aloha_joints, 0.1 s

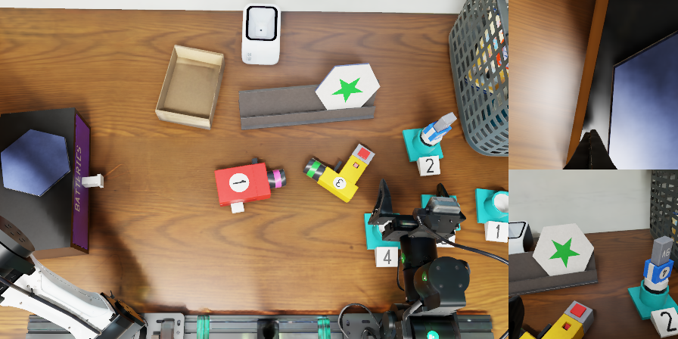R joints -1 1 0 -5 2 4, 243 -256 182, 100 -4 -8, -4 -100 -4, 98. L joints 47 115 97 -70 8 29, 286 520 124, 12 -6 -99, 29 -95 9, 0. Camera 26 34 900, 33 -2 -94, 0 -100 2
[0.812, 2.006, 1.699, -1.224, 0.140, 0.504, 0.00, -0.013, 0.013, 0.003, -0.079, 0.037, 0.068, 1.00]

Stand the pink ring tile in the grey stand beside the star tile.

[0.812, 1.993, 1.625, -1.166, 0.140, 0.505, 0.00, -0.013, 0.013, 0.003, -0.079, 0.037, 0.068, 1.00]
